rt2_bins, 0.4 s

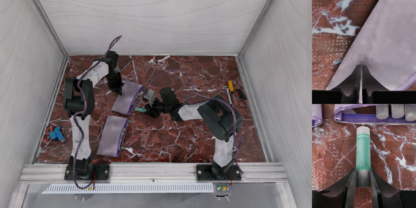R 312 38 35, 29 82 -49, 94 -34 0, 18. L 432 190 35, 17 -15 -97, 18 -97 18, 0. Camera -174 -3 941, 50 -1 -86, 0 -100 1

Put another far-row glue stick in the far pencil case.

0 133 134 141 130 122 126 246 128 128 128 128 128 128 255
